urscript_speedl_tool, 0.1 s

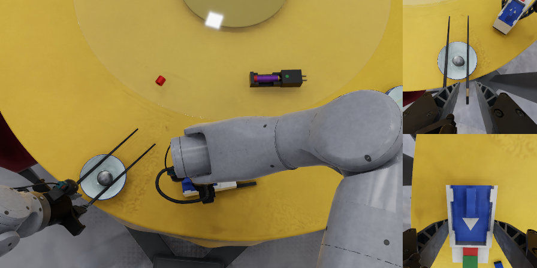R 11 902 179, 7 100 2, -16 -1 99, 62. L -274 841 112, 26 93 26, 71 0 -70, 29. Camera 940, 0 95 31, 100 0 0

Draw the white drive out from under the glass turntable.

speedl(in_tool([-0.003, 0.004, -0.011, 0.00, 0.00, 0.00]), a=5) # right
rq_move(99) # right
speedl(in_tool([0.000, 0.000, 0.000, 0.00, 0.00, 0.00]), a=5) # left
rq_move(162) # left
